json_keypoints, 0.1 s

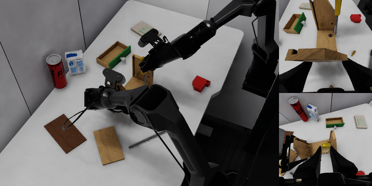R 365 -32 167, 67 -9 -74, -22 -97 -7, 21. L 401 83 67, -3 -67 -74, -100 4 0, 88. Camera -14 731 1023, 30 -57 -77, -89 -46 0
{"right": {"points": [284.7, -20.7, 255.2, 369.1, -12.1, 168.0, 360.2, -51.9, 165.1]}, "left": {"points": [404.9, 163.5, 156.4, 347.5, 85.5, 67.3, 455.3, 81.2, 66.9]}}

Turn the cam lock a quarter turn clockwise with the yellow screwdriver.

{"right": {"points": [285.3, -32.8, 273.7, 354.7, -27.8, 175.0, 345.5, -52.0, 170.8]}, "left": {"points": [404.9, 163.5, 156.4, 350.7, 85.4, 67.3, 452.1, 81.4, 66.9]}}
